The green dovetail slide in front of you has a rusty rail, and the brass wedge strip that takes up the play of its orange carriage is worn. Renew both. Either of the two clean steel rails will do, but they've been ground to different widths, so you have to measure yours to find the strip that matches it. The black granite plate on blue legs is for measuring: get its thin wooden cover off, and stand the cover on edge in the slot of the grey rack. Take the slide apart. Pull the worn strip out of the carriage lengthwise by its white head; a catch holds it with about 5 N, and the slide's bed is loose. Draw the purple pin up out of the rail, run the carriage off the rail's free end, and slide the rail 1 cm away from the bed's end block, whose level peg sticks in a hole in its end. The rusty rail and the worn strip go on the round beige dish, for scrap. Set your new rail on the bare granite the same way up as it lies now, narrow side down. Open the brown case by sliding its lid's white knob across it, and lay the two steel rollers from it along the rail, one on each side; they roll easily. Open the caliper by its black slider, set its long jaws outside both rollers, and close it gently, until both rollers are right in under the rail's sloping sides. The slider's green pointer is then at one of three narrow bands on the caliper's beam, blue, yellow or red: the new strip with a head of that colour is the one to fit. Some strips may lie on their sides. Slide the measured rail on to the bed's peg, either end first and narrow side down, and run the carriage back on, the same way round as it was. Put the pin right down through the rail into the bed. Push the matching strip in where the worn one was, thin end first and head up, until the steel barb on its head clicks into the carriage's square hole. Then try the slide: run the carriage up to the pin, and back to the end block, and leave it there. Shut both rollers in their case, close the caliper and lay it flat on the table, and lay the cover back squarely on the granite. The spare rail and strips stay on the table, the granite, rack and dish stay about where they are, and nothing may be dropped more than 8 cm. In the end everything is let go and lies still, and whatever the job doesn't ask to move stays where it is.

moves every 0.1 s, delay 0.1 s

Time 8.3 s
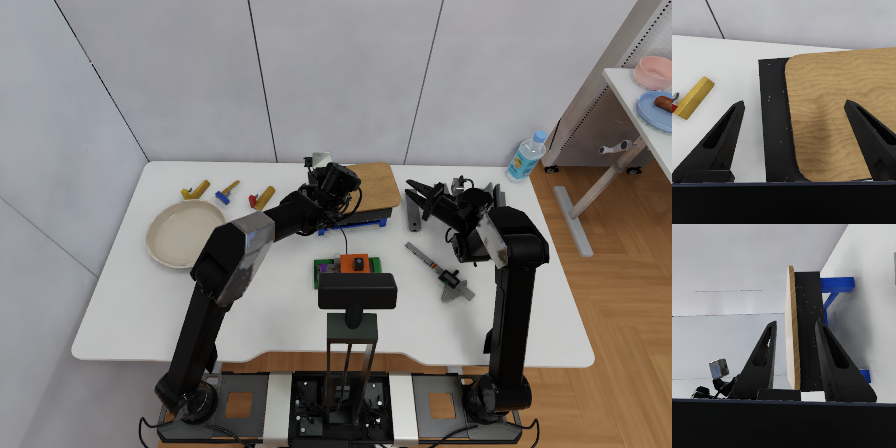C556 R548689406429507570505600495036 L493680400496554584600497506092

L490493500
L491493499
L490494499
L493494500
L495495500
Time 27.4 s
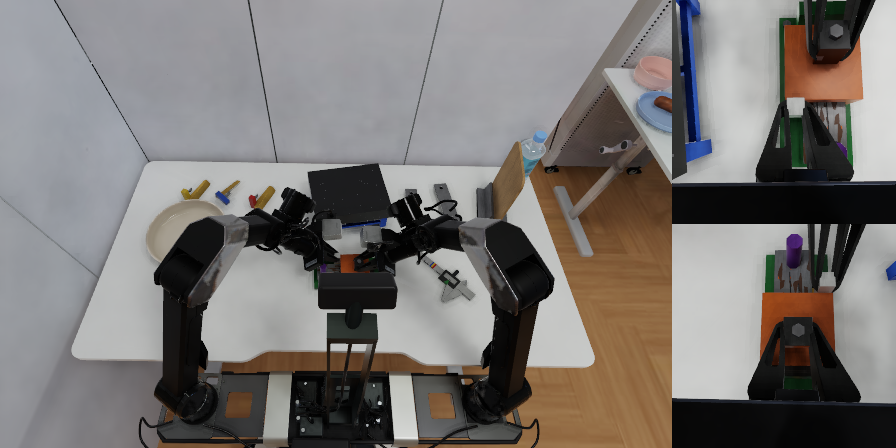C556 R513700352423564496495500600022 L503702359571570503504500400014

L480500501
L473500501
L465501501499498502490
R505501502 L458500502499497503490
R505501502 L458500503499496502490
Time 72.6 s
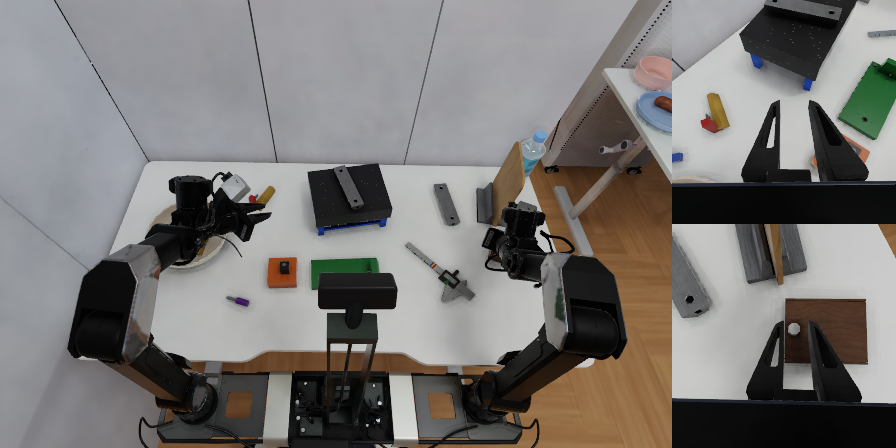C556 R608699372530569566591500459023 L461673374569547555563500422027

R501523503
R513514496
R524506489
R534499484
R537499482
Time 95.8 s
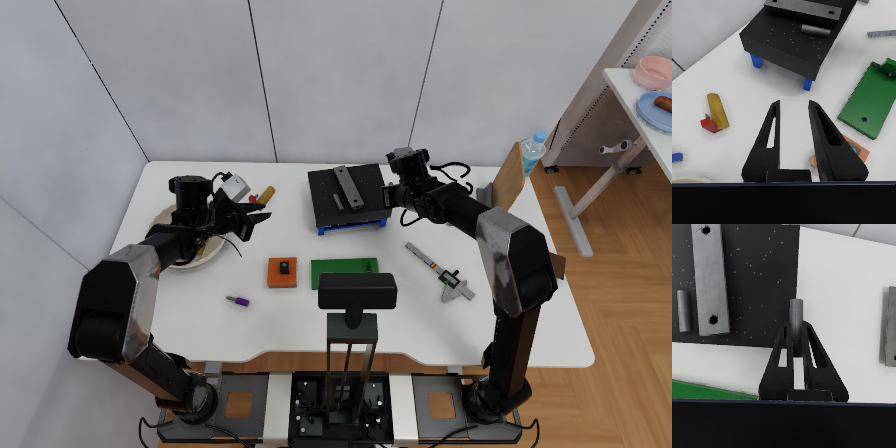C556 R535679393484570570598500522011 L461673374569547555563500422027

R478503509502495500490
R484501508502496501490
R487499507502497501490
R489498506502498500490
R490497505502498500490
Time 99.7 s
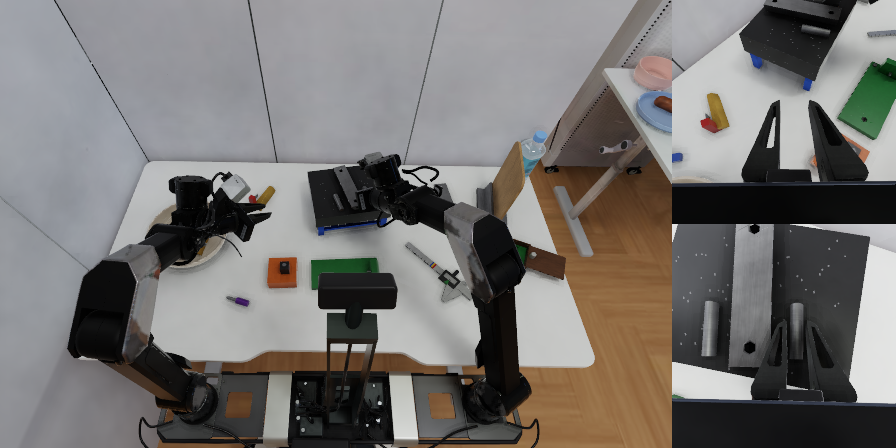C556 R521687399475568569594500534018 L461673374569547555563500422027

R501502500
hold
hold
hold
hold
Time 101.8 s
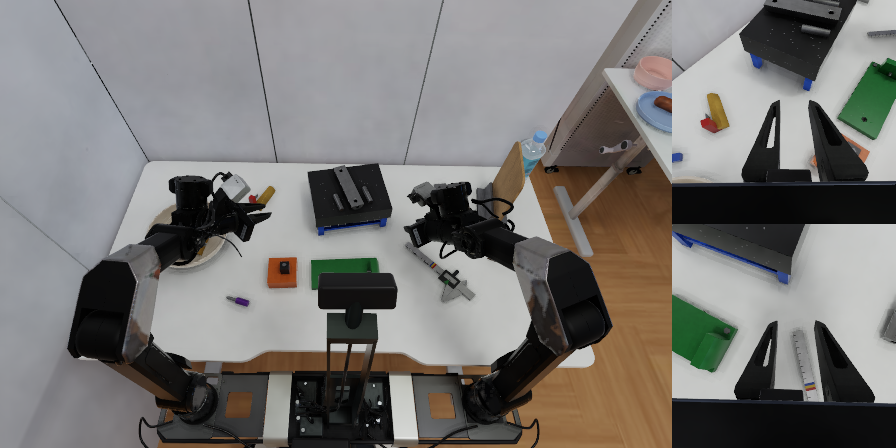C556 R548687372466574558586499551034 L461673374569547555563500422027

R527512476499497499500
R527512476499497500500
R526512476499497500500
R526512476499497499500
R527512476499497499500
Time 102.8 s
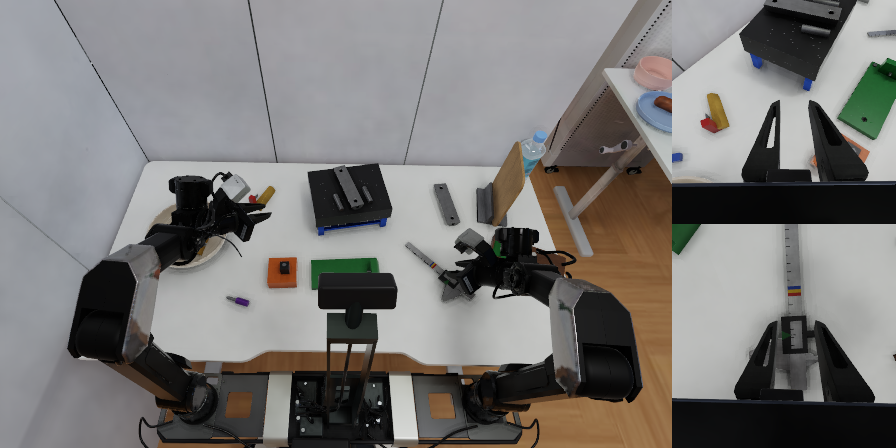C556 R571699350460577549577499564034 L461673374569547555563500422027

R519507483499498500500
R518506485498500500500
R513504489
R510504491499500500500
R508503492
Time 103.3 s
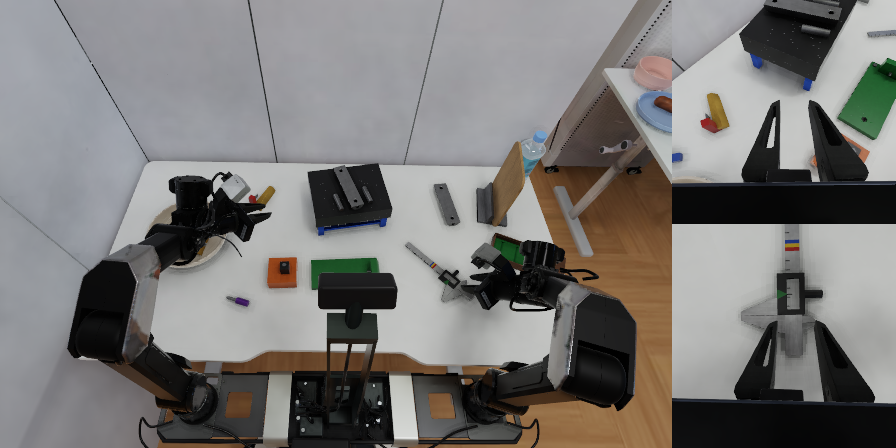C556 R580702342459578547574499567034 L461673374569547555563500422027

R507503493500500500500
R506503494500500500500
R506503494499499500500
R506502494
R506502495
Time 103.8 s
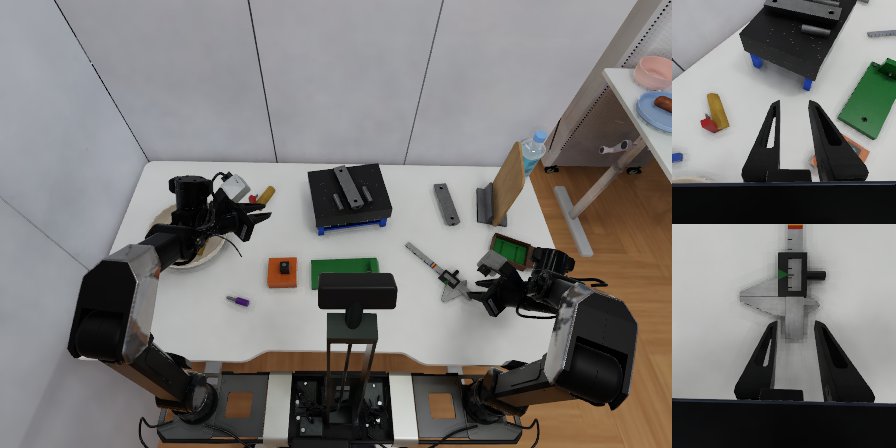C556 R583704338458579545573499569034 L461673374569547555563500422027

R504501497
R502500499
hold
hold
hold
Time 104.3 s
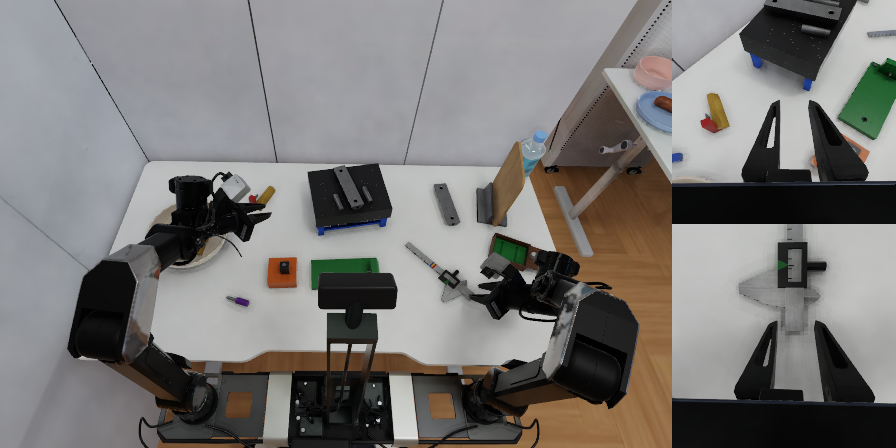C556 R585704337458579545573500568034 L461673374569547555563500422027

hold
R499507502500499500500
R497512503
R496513502
R496511501
R497509501499499500500
R498509501
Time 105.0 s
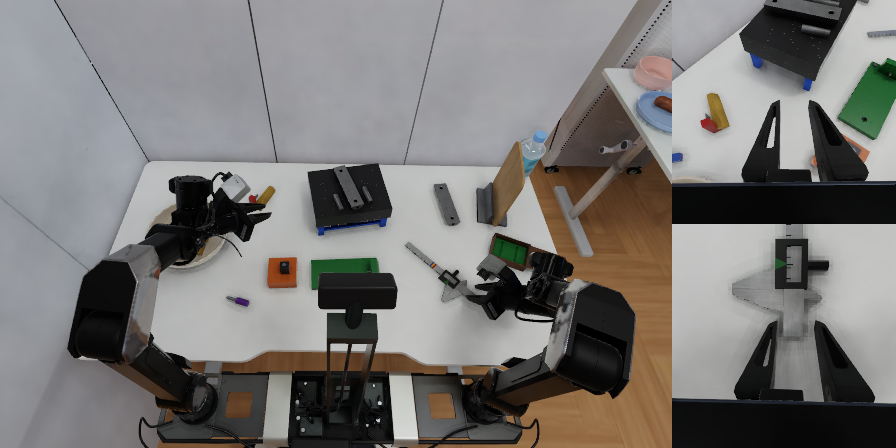C556 R584708339458579545573500569034 L461673374569547555563500422027

R498509501
R498509500
R498507500
R499504500500499500466
R499502500500499500466
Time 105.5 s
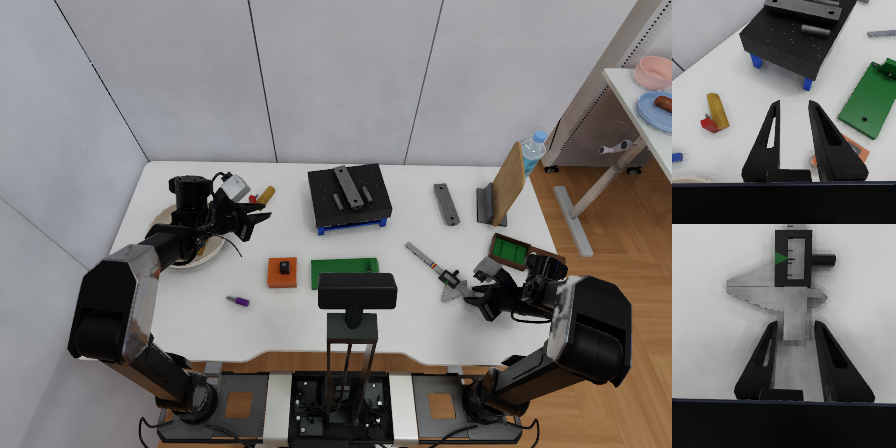C556 R583712339457579544572500569027 L461673374569547555563500422027

R499501500500500500480
R499501500500500500482
R499500500500500500482
R500500500500500500482
R500501500
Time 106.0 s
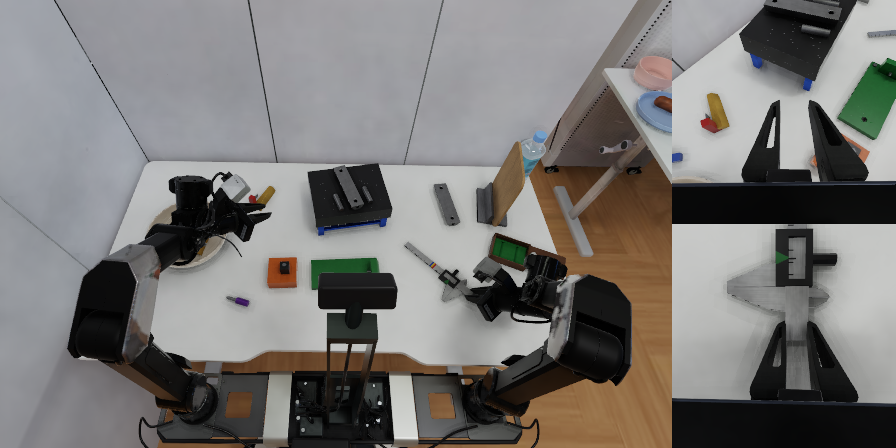C556 R583712339457579545572500569019 L461673374569547555563500422027

R500501500
R500500499
R500500499
R500487500 L505499501
R501474501 L509498502500501500500
R494468509508496498490 L513496502500503500500
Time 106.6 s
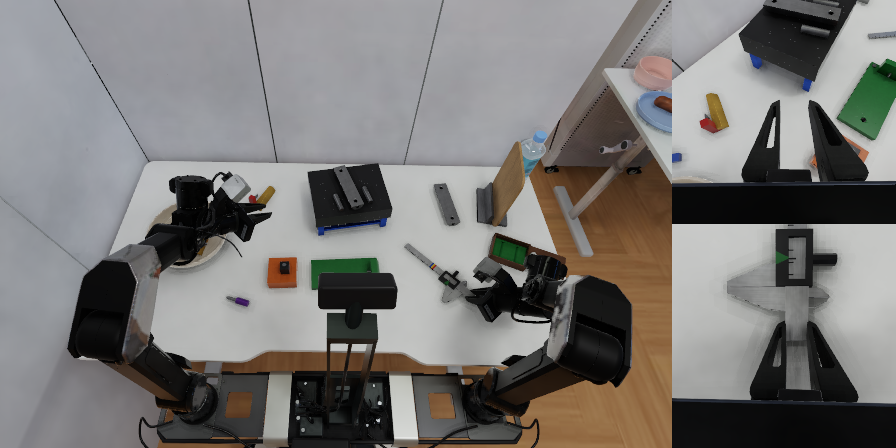C556 R583711338457580542572502569019 L462672374569546555562500422027

R487468518515493497490 L513496503
R479476520517491497490 L514497504500503499500
R478480521518490496490 L516497503500503499500
R477483520518489496490 L518496504499504499500
R477484518518490496490 L520495504499504500500
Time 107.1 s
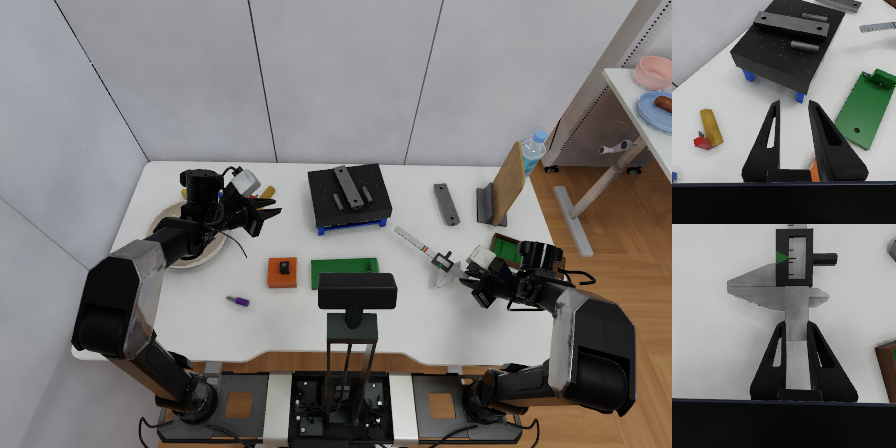C556 R576700346456571554563482575019 L468669375572545553559500419027

R477483519518490496490 L521495505500504500500
R477483519518489497490 L521495505500504499500
R477484519518489497490 L521495505499504499500
R477484519518490496490 L522495505499504500500
R476485519518490496490 L522495505500505500500
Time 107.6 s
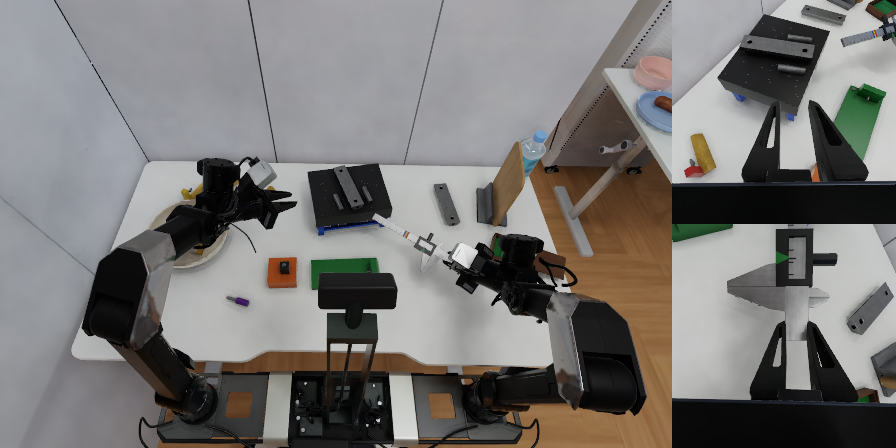C556 R566693355450556566549456575019 L478665377576544548553500415027

R476484519517489496490 L522496505500505500500
R477485518517489496490 L522497505499504500500
R477484519517490497490 L522496504499504499500
R477484519518490497490 L521496504499504499500
R477484519518490496490 L521496505499504500500
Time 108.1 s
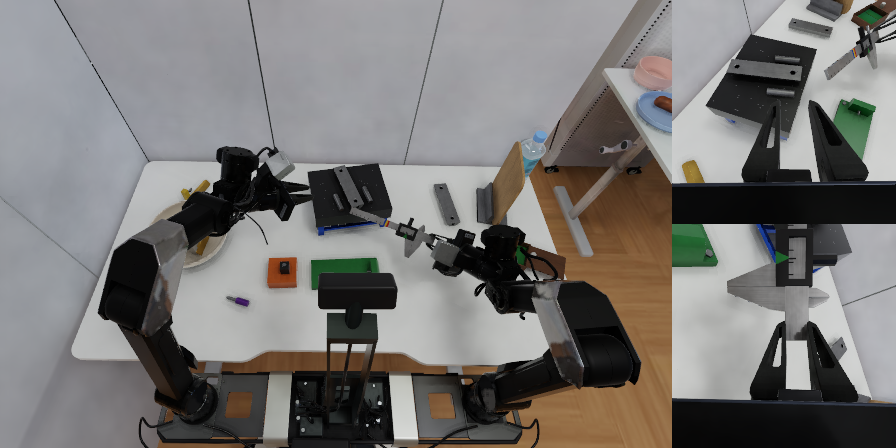C556 R556686364442540571533433566019 L487661379580542543547500412027

R477484519517490496490 L521496505499505500500
R477484519517490497490 L521496504500505499500
R477483520518490497490 L519498504500504499500
R477484520518490497490 L518499503499504500500
R477483520518490497490 L518498503499503500500
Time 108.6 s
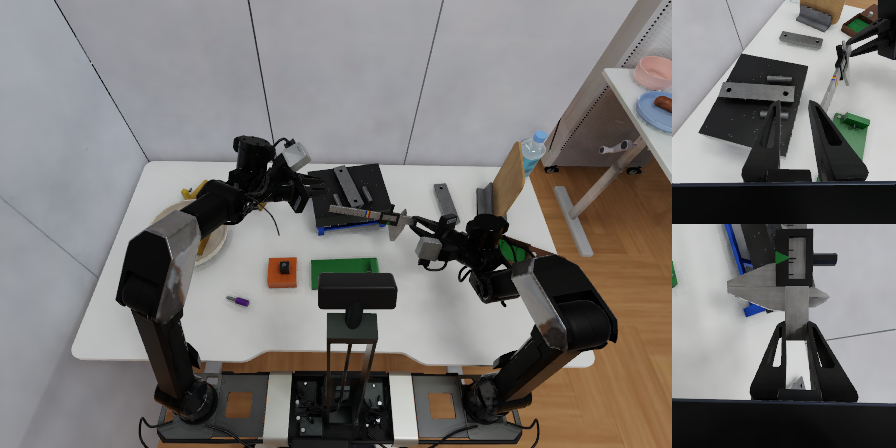C556 R545680373433524570519414548019 L496658381583541538542501409027

R477483519517490497490 L518498504499503500500
R478482519517490496490 L517498503499504500500
R478482519518490496490 L516499504499504500500
R479482518517491497490 L514500503
R482485515514492498490 L512500502500502500500
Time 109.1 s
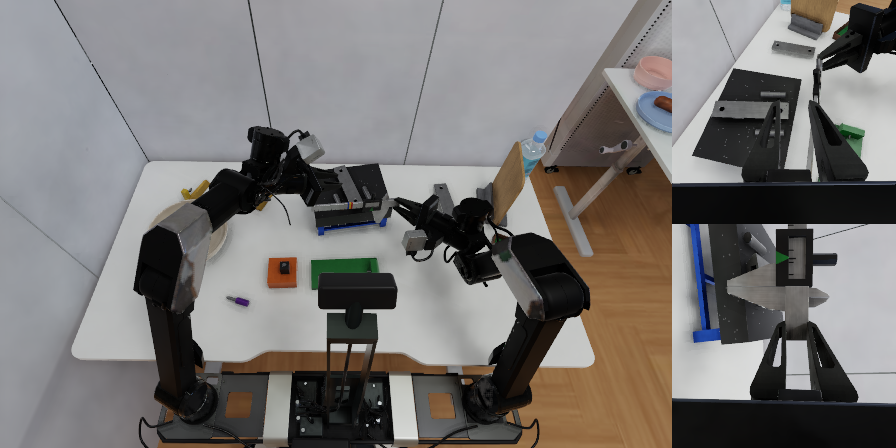C556 R535674382423511563506403524019 L503655382585541534537500407027

R485487512512494499490 L510501502
R491490508508496500490 L506501501
R492491506507497499490 L505502501499502500500
R493491506507497499490 L505502501
R493491505506496499490 L505501502
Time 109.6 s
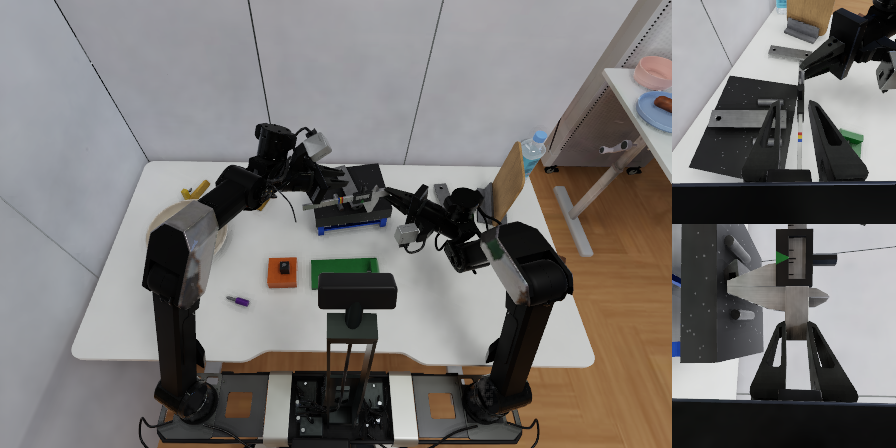C556 R530671386419505558502401512019 L506655383585541532535500406027

R494491505506497499490 L505502501
R494492505506497500490 L505502500
R493492505506497500490 L505501500500501500500
R493492505506497499490 L504501501
R496493503504498499490 L503502501
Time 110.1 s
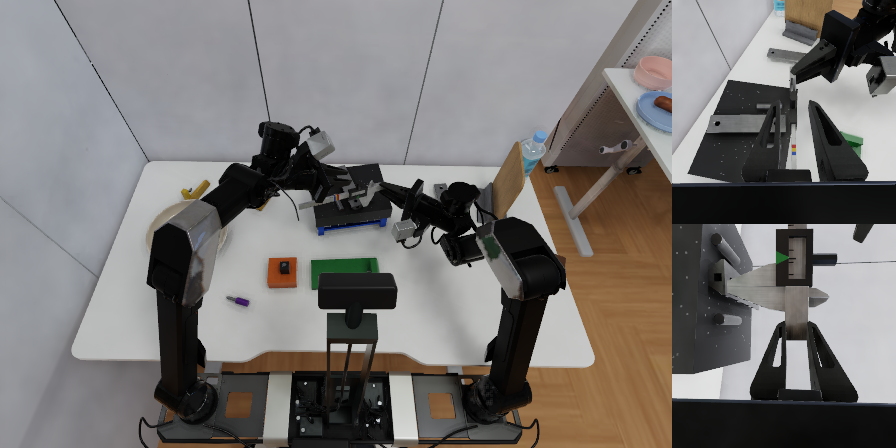C556 R527669389416501554500400503019 L508654383586540531534500406027

R498494500 L502503500
R499494499 L502503500
R499494499 L502502500
R499494499 L502502500
R499494500 L501502500
R499495500
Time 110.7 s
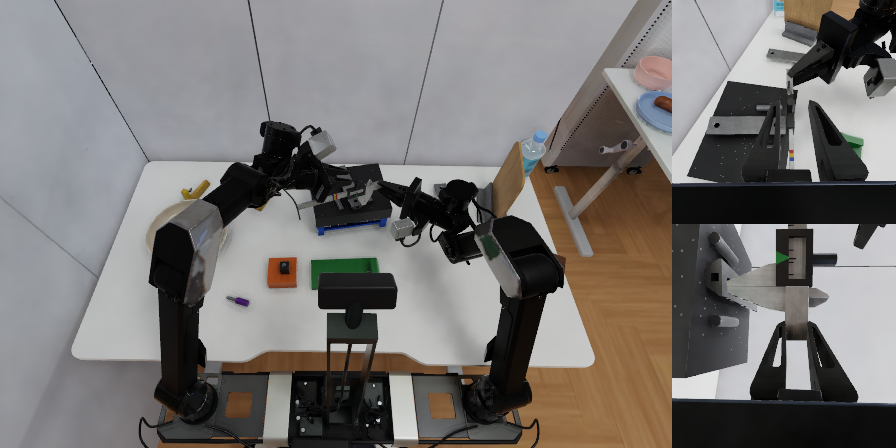C556 R526668389416501554499400502019 L508654383586540531534500406027

R500497500
hold
hold
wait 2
L503508501
L506514503
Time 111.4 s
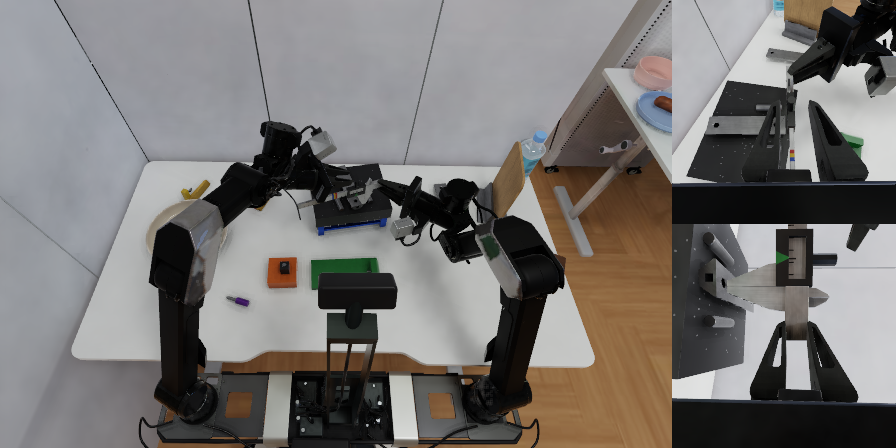C556 R526667389415500553500400500019 L508654383586540531534500406027

L507517503
L506516503
L503510502
L504507502
L505505502
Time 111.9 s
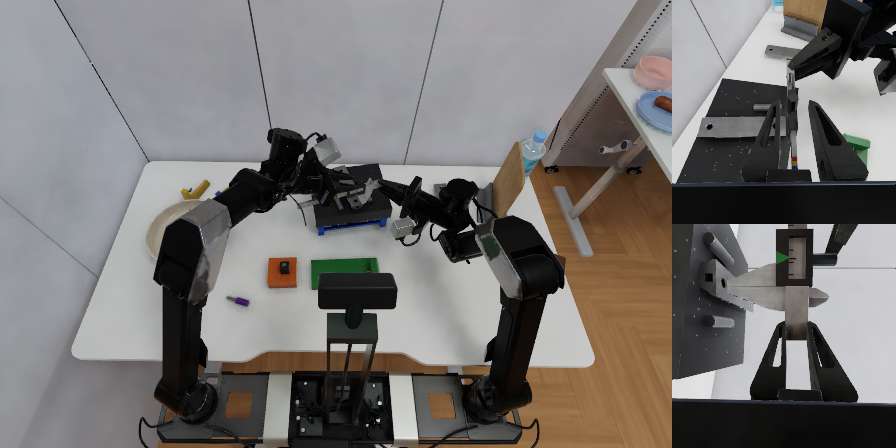C556 R526667389415500553500400500019 L511660384586540530533500406027

L506506502
L506506503
L506506503
L505506502
L503503501500499500473
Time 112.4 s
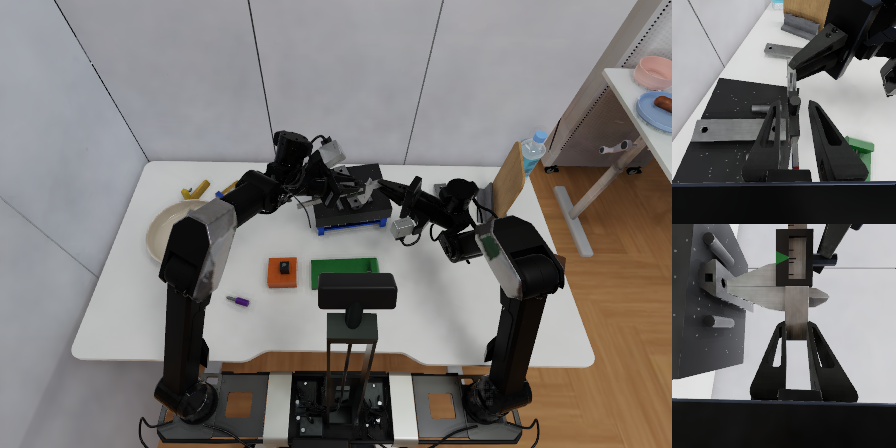C556 R526667389415500553500400500019 L513662385586541530533500406027

L501500501500499500473
L500499501500500500486
L500500500500500500492
L500500501500500500492
L500500500500500500492
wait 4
R503501504 L493501502
R507502509500501501490 L485502504
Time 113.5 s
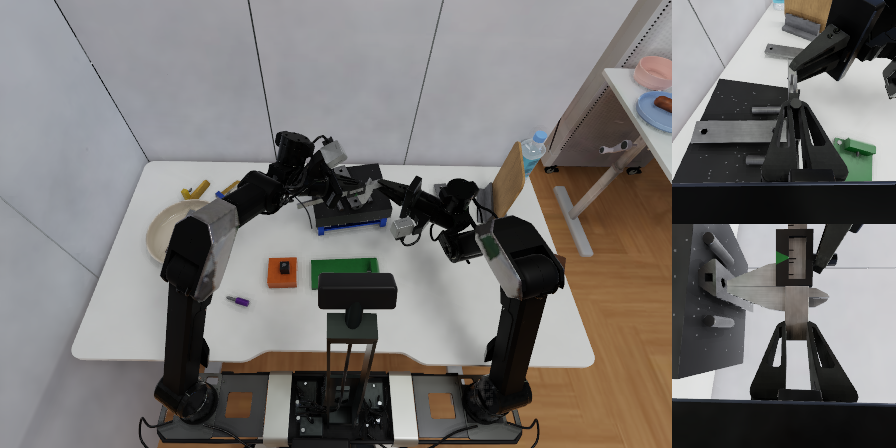C556 R526667389415500553500400500019 L514663386586541531534500406009

R508502512 L481502504
R508502512 L479502505
R508499512 L479501504
R508500512 L479501504
R508500512 L479501504
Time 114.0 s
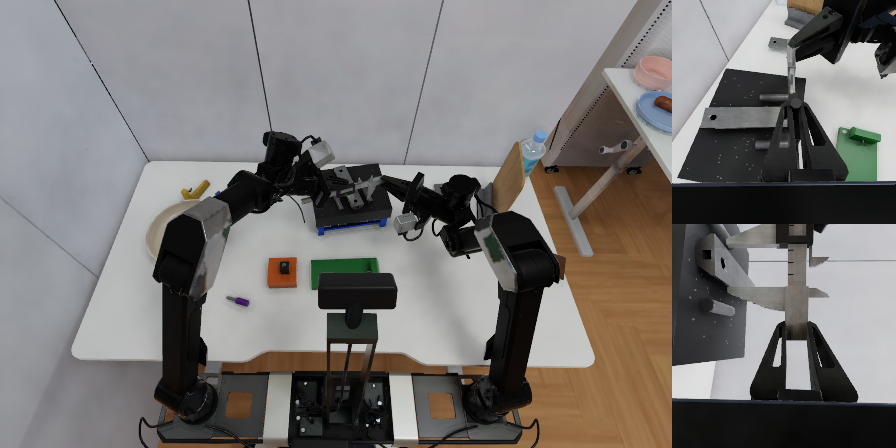C556 R528669394415500553500400500019 L507664387586541530533499406009

R508500512 L479501504
R508500511 L480500504
R507499510 L483500504
R505499508 L486500503
R504499505 L490500502
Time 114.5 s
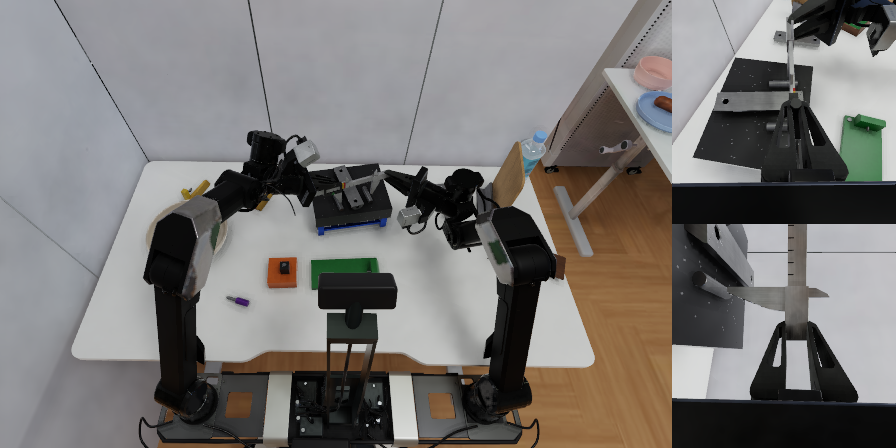C556 R531669399415500553500400500019 L500665388586541530533500406009

R504499504 L490500502
R504499505 L490499502
R505499506 L488500503500499501492
R505500506 L488500503
R504500505 L491500502
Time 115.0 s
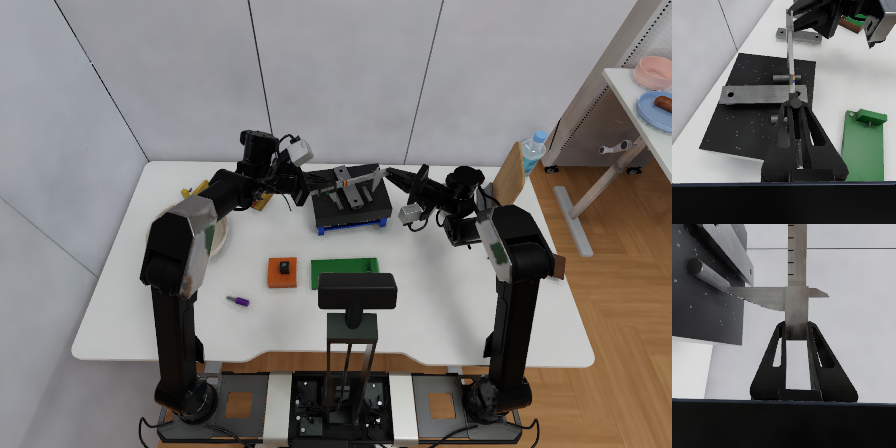C556 R532670401416500554500400500019 L496665389586541530533500406009

R502499503 L494500501
R502499501 L496500500
R502499501 L497499500
R502498501 L497499500
R502499501 L497499501
L498499501
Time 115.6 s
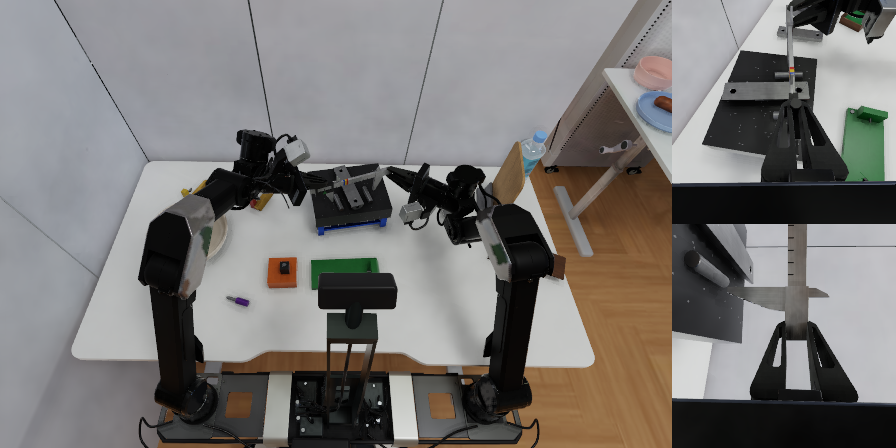C556 R533670402416500553500400500019 L495665389586541530533500406009

hold
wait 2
R501504500 L501505500
R501509500 L503509500
R501511500 L503510500
R500510500 L502509499
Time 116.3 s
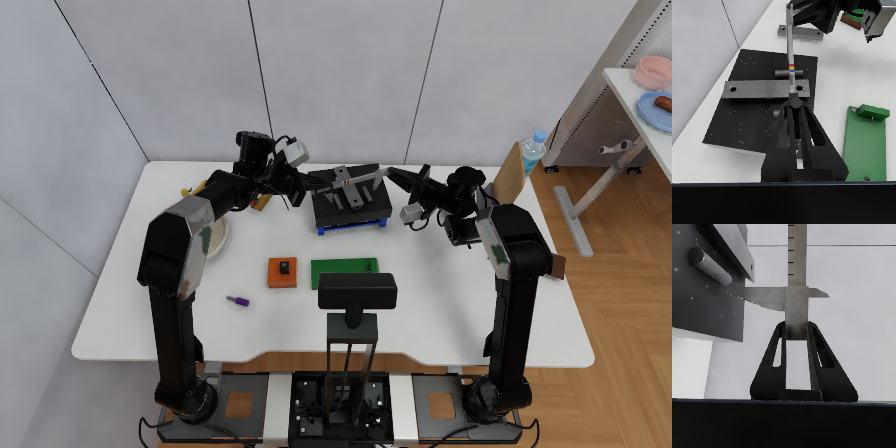C556 R533671402416499554501400499019 L495666389586541530533501406009

R500509500 L502508500
R500509500 L502508500
R495507498 L508505502
R490505496 L513503504
R490503497 L512503503
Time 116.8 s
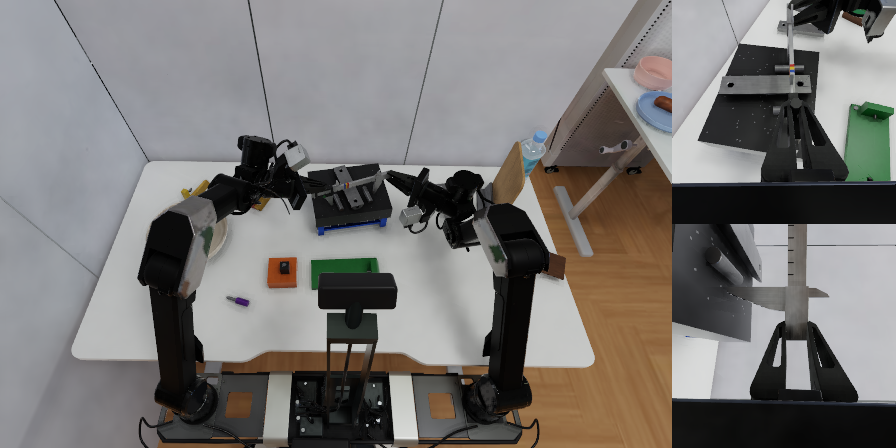C556 R533674402416499554501400500019 L495669389586541531533500406009

R490502496 L510502502
R492501496 L508501501
R492501496 L508501501
R492501496 L508501501
R491501496 L508501501
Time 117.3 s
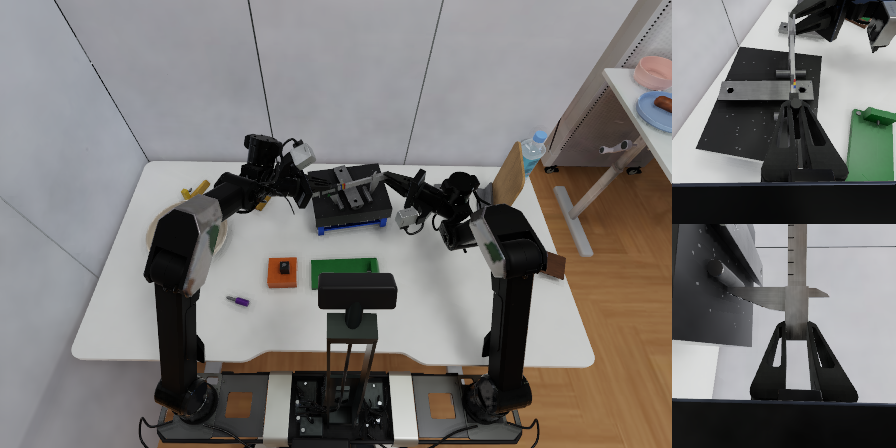C556 R531674401416499554501400500019 L498669390586542531534500406009

R491501496 L509501501
R491500496 L509501501
R492500496 L509501501
R492501496 L508500501
R491501496 L508500501
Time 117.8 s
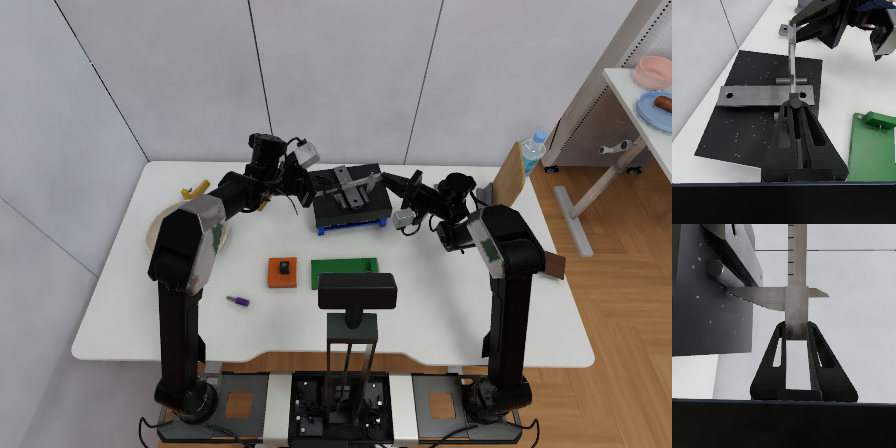C556 R529674400416499554501400499019 L500669391586541531534500406009

R492501496 L508501501
R493501496 L507501501
R494501496 L506501500
R493500496 L506500500
R493500497 L506500500
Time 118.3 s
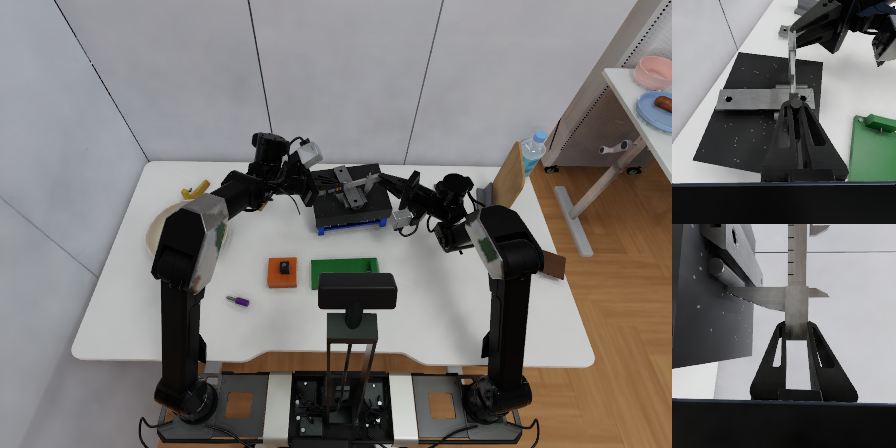C556 R528674400416499554501400500019 L501670392586541531534500406009

R493501497 L506500501
R494501497 L505501500
R495502497 L504501500
R496502497 L504501499
R496502497 L504501499
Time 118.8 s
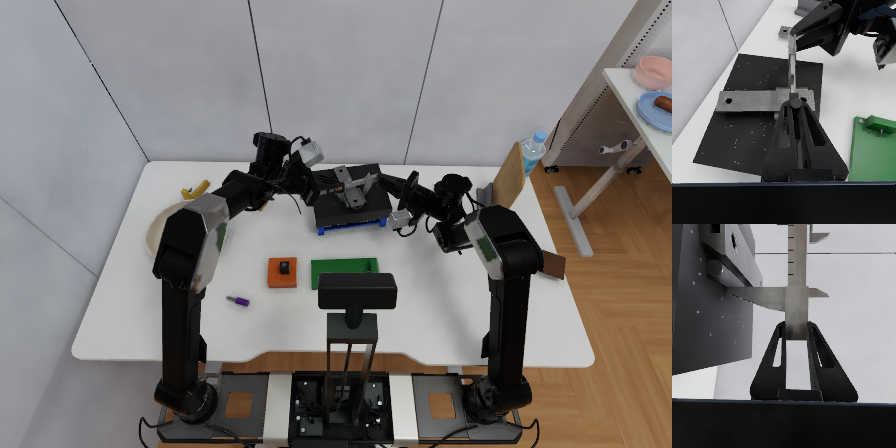C556 R527674400416499555501400500019 L502670392586541531534500406009

R496501497 L503501499
R496501498 L502500499
R498500499
hold
hold
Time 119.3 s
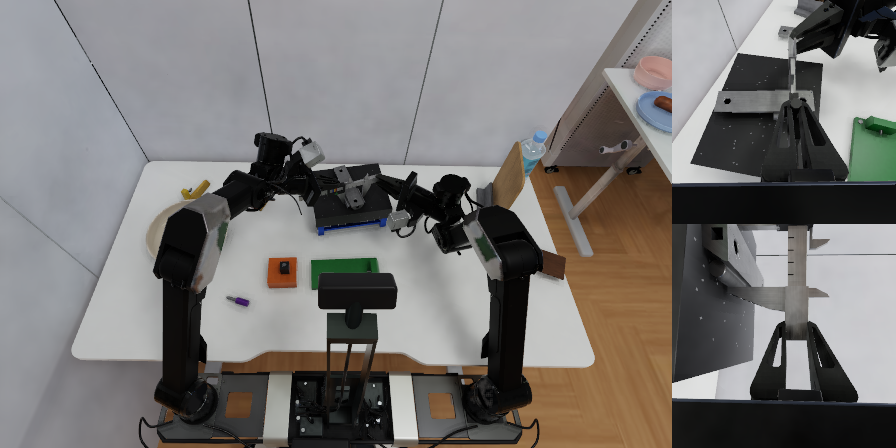C556 R526674399416499554501400500019 L502670392586542531534500406009

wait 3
R503499501 L498500499
R507499502 L496500499
R509498503 L494500499
R510498503 L493499499
R508492504 L493492500
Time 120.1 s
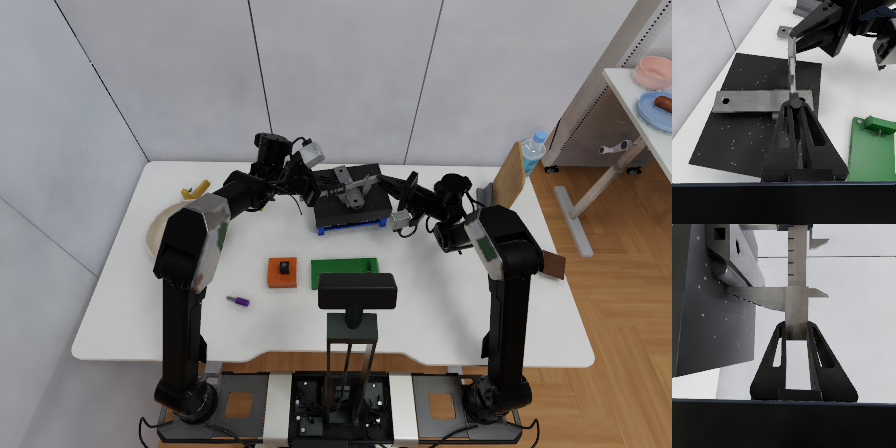C556 R527674399415500553500400501019 L502670392586541530534499406009

R506485503 L495485501
R505480503 L495481502
R505479503 L495481502
R503485498 L502486499
R500491493 L509491497
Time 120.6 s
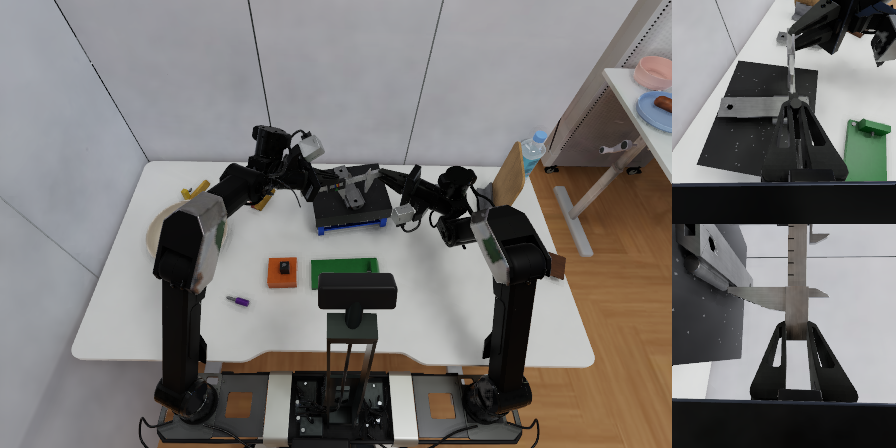C556 R527669399415500552500400500019 L502664391586542530533499406009

R499495490 L513493495
R498495490 L513495495
R498497490 L513495496
R499497491 L512495496
R500498495 L508497498
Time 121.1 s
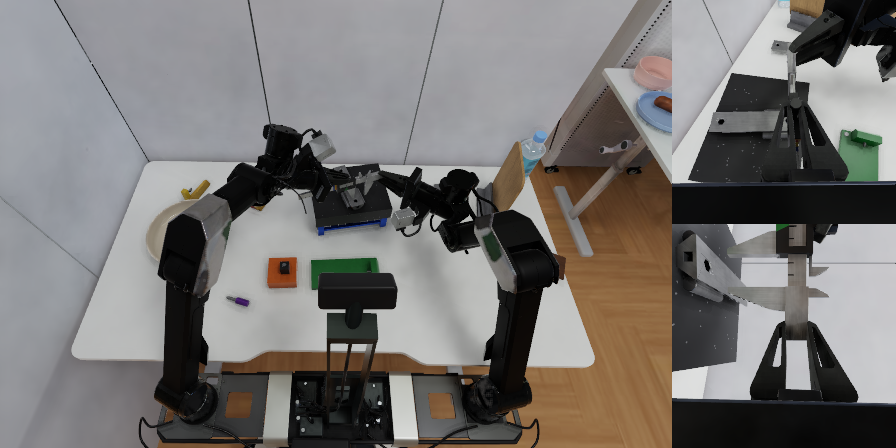C556 R526666394415500553500400500019 L509661389586541530533500406009

R500498496 L506497499
R500499496 L506497499
R500498495 L506497498
R501499497 L504497499
R500498497 L504497499
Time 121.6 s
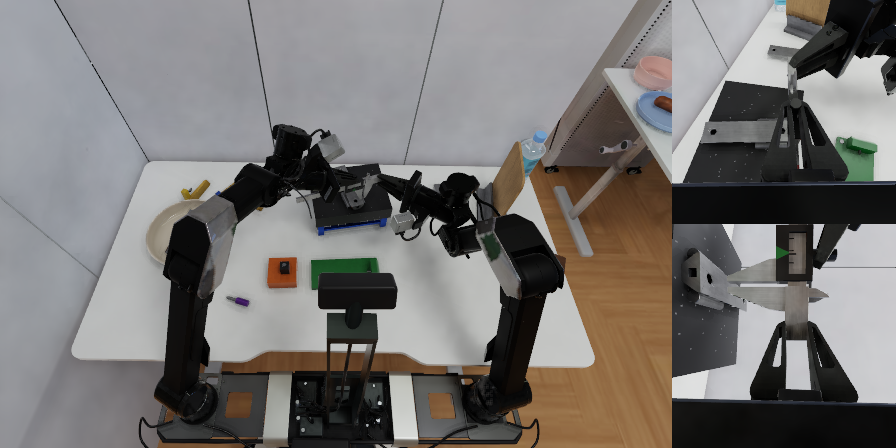C556 R526665391415500553500400500019 L513660387586541530533500406009

R499497496 L504496499
R498497496 L505495499
R498498497 L503497500499500500518
R497500498 L502500500499500500518
R497501498 L501501500500500500514
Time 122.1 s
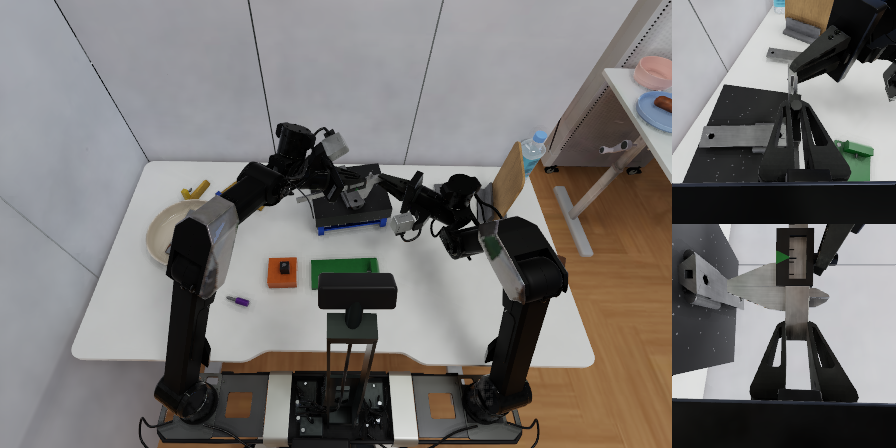C556 R525663390416499554500400499019 L515659387586542530533500406017

R501502501 L498500501
R502502501 L497499502
R502502502 L497499502
R502501501 L497499501
R501500501 L498499501
R501500501
hold
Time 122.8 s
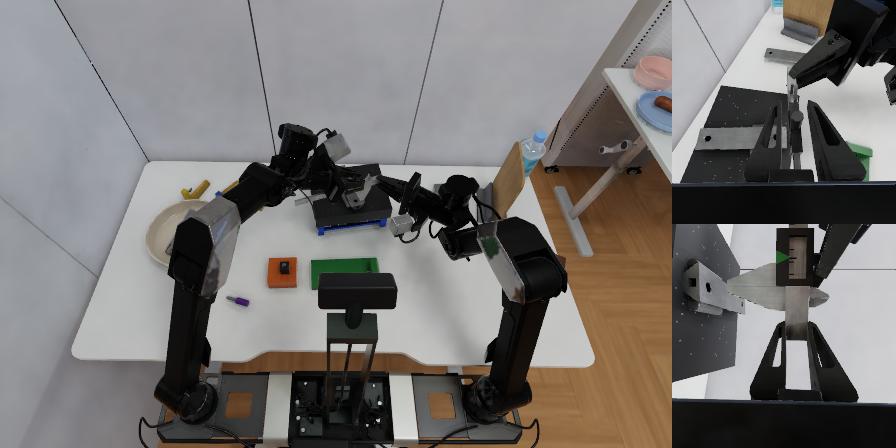C556 R525664389415500553500400500019 L515659386586542530533500406025

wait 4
R509506494493504502490 L495493499
R518512488487507503490 L490486499
R522515482485509503490 L486484496
R523515481485509504490 L484484493
R522516480484509504490 L480489488
R523516481484509503490 L478494484
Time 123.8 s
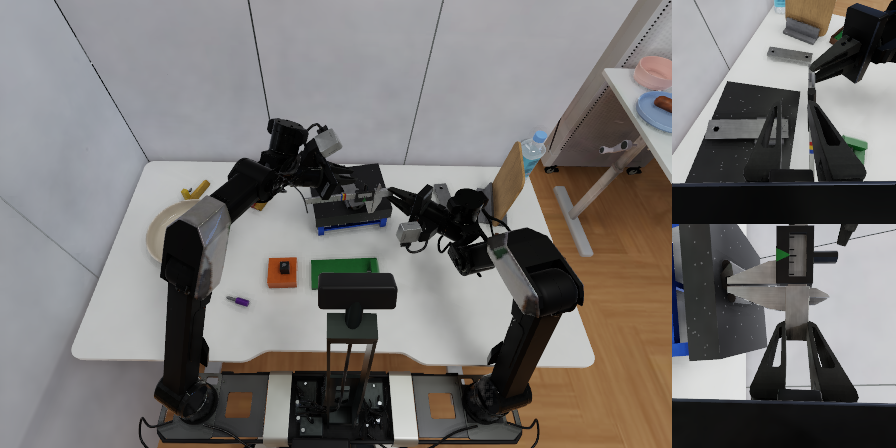C556 R533670383423508563508403522019 L510656385585542530534499406025

R523516480484509503490 L475502481
R523515480485509504490 L472508478501501500500
R522515480485509504490 L471512476
R522516480484509503490 L471512476
R522516480484509503490 L472511477500500501500
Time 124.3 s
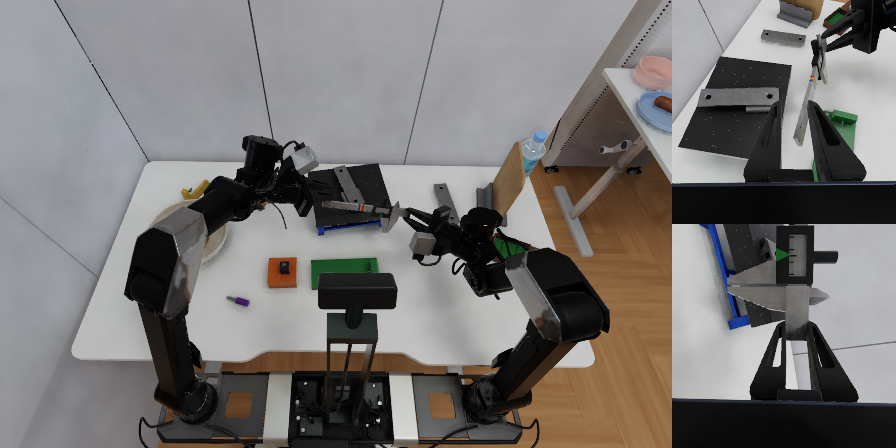C556 R543678374432523570519414547019 L498661377586543529533499405025

R522514481485509504490 L472512477
R523515481485509504490 L472511477
R523516481484509504490 L472513477
R523516480484509503490 L472513477501500500500
R522515481484509503490 L472513477
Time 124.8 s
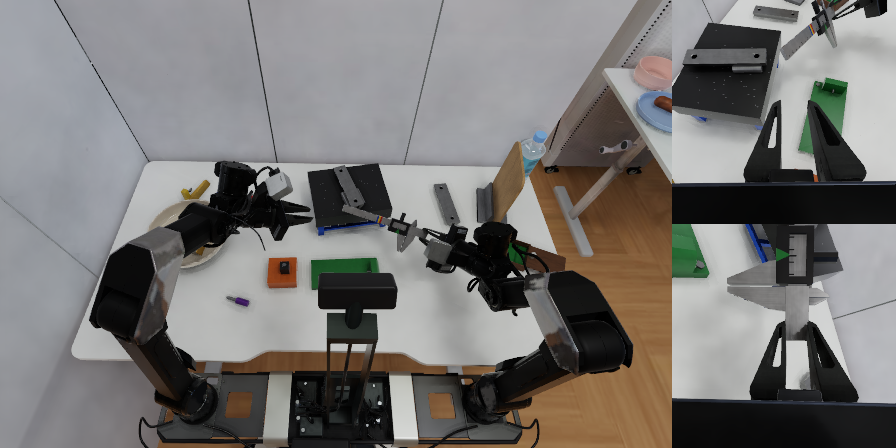C556 R554686365441539571533431565019 L485668366585544528532499405025

R522514481485509504490 L472514478500500501500
R522514481485510504490 L473514478
R522515481484509504490 L473514478
R522515481484509504490 L473515477499500501500
R522515481484510504490 L473515478
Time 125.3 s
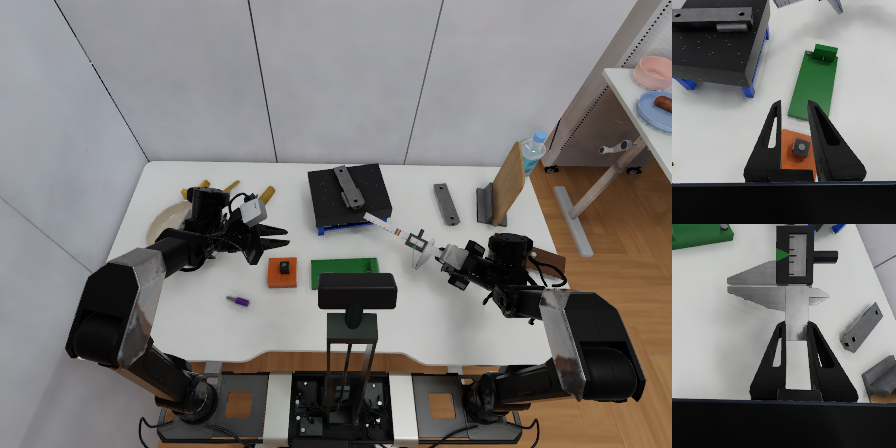C556 R564694356449555566547454575019 L473676356585545528531500405025

R522513482485510504490 L473515479
R522514482485509504490 L474515479
R522514482485509504490 L475515480
R522515482485509504490 L477514481499500500500
R521515482485509504490 L480512484
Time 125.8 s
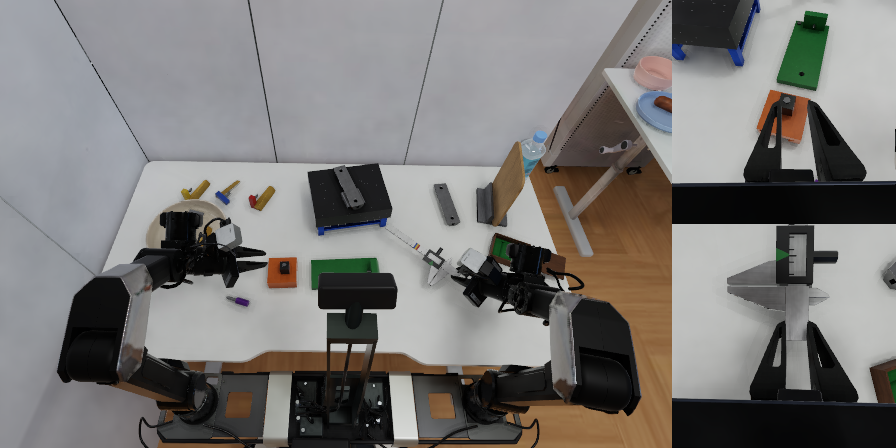C556 R574701347455569557562478576019 L460683347585546527530501405025

R514510489490506503490 L487507491
R511508491492505503490 L490506493
R511508491492504502490 L491506492
R511509490491505502490 L491507492
R509507492492504502490 L493506493
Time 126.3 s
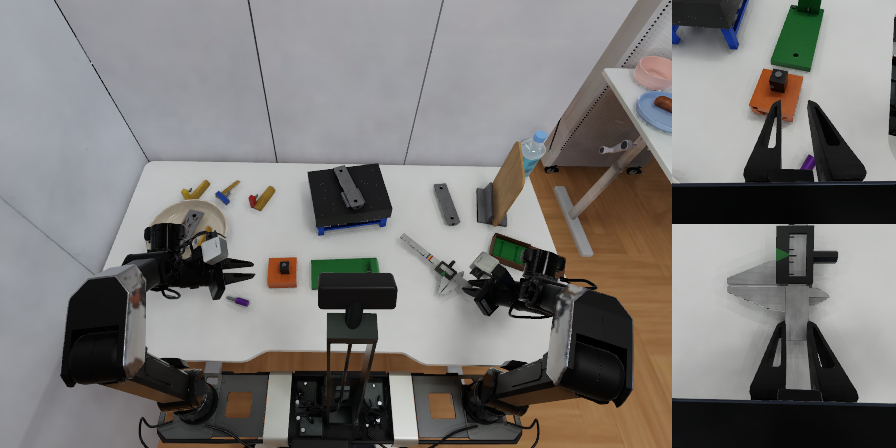C556 R580706341457576549569492572019 L455686342584546527530502405025

R506507495496502502490 L494506494
R503508497498501501490 L494505495
R501509497 L495505495498500500500
R500509497498501501490 L495504496
R501509497 L495504496
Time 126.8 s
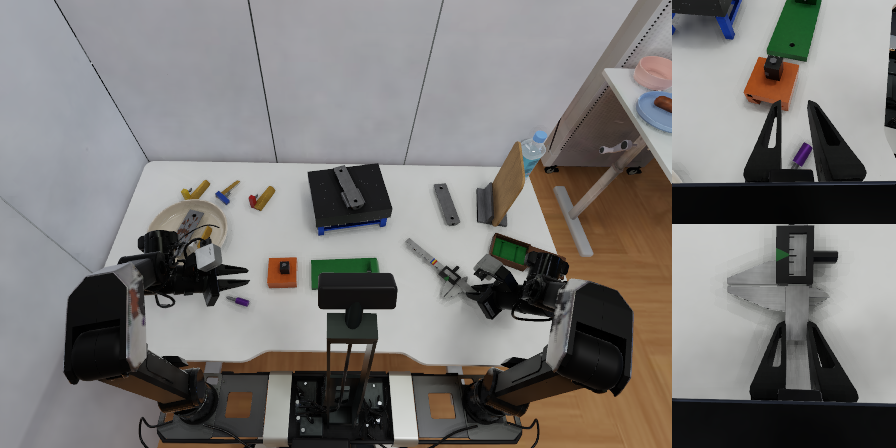C556 R583709339458579546572498569019 L451689339584547527530501405025

R501508497 L495504496
R500505498499500501518 L497502498
R499502499499500501518
R499501499499500501515
R499501498
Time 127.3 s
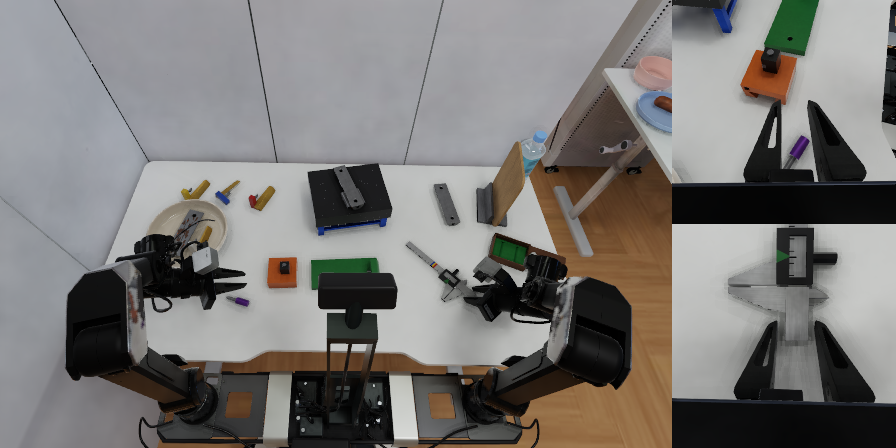C556 R584712339458579545573499569035 L450690338584547527530500405025

R499501498
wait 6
R500487501
R499474501500501500500
R498476504500508499515
R495486503498515499515
